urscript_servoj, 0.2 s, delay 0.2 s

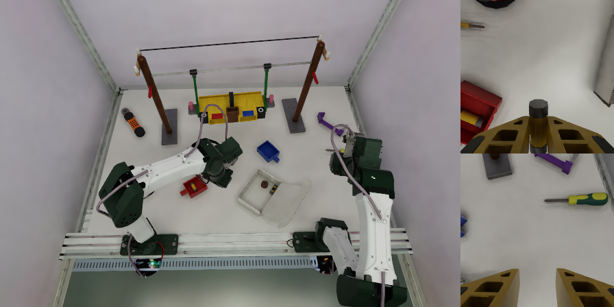R joints -10 45 55 -61 1 1, 213 -346 215, 62 -13 -77, -19 -98 0, 24. L joints -53 95 72 -59 -3 -22, 204 51 98, 13 -9 -99, -50 -86 1, 11. Camera -172 10 950, 50 0 -87, -1 -100 -1
servoj([-0.1773, 0.7773, 0.9594, -1.0605, 0.0098, 0.0136]) # right
rq_move(188) # right
servoj([-0.9215, 1.6589, 1.2621, -1.0310, -0.0509, -0.3926]) # left
rq_move(224) # left

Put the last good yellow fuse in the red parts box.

rq_move(189) # right
servoj([-0.8556, 1.5667, 1.2139, -1.0836, -0.1468, -0.7442]) # left
rq_move(255) # left
